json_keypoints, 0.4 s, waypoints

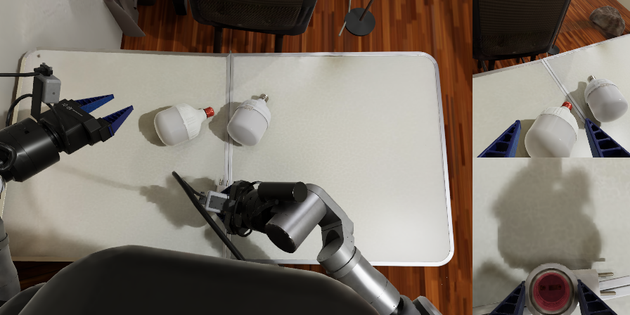R 199 19 60, 3 62 -79, 100 -5 -1, 46. L 367 243 251, 73 -51 -45, -41 -86 31, 60. Camera 168 -27 858, 19 3 -98, 13 -99 0
{"right": {"points": [195.9, -55.0, 154.2, 165.9, 20.5, 59.9, 232.0, 17.3, 59.6]}, "left": {"points": [279.0, 304.4, 305.7, 350.4, 208.7, 264.1, 383.0, 277.6, 238.8]}}

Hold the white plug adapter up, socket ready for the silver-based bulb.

{"right": {"points": [228.3, -57.5, 220.3, 219.9, 28.6, 136.4, 236.9, 19.1, 127.7]}, "left": {"points": [246.5, 288.7, 274.9, 310.4, 181.0, 257.5, 346.6, 238.7, 216.1]}}
